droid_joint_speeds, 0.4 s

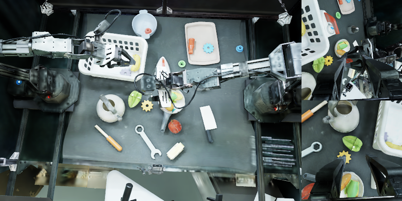R joints 3 11 14 -5 25 -4, -23 54 136, 0 63 -77, 98 15 12, 40. L joints 9 -33 44 0 25 -75, 49 121 244, 11 -80 -59, -17 -60 78, 33. Camera -287 27 1003, 26 2 -97, 5 -100 0

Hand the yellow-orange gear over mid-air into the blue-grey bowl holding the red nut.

[0.03, 0.36, -0.47, 0.17, 0.64, -0.08, 0.00, 0.00, 0.00, 0.00, 0.00, 0.00, 0.00, 0.47]
